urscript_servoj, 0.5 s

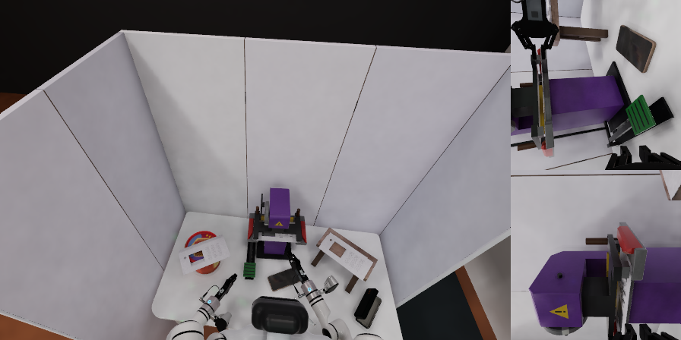R joints -9 109 -133 -88 30 -26 75, 402 -76 236, 88 48 0, 0 0 -100, 12. L joints 20 -95 133 86 -9 24 81, 322 171 128, 83 -47 -31, -23 21 -95, 18. Camera -96 63 1319, 68 3 -73, 6 -100 1
servoj([-0.1603, 1.9049, -2.3281, -1.5435, 0.5293, -0.4542, 1.3039]) # right
rq_move(206) # right
servoj([0.3460, -1.6646, 2.3216, 1.5085, -0.1638, 0.4259, 1.4213]) # left
rq_move(182) # left

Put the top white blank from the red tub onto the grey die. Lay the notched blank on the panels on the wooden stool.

servoj([0.7297, -1.8944, 2.1045, 1.2800, -0.0962, 0.9753, 1.4185]) # left
rq_move(180) # left
